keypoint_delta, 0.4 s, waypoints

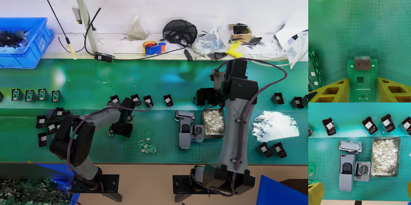R 241 606 407, -2 89 46, 100 2 1, 94. L -148 888 378, -2 100 2, 97 2 -26, 30. Camera 918, 1 84 54, 100 -1 0

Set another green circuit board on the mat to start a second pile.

R500500500 L502498501499499504510501502
